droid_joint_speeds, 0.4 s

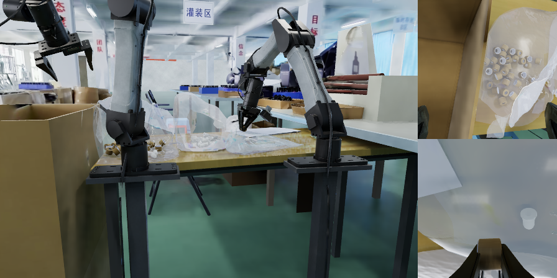R joints 10 124 97 -58 -14 97, 419 -134 47, 4 25 -97, -100 -6 -5, 16. L joints 63 82 88 -88 35 46, 201 430 256, 56 -17 -81, 16 -94 30, 97. Camera -692 178 220, 97 -15 -19, -15 -99 0

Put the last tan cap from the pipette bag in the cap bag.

[0.25, -0.61, -0.40, -0.22, 0.09, -1.40, 0.89, 0.00, 0.00, 0.00, 0.00, 0.00, 0.00, 0.00]
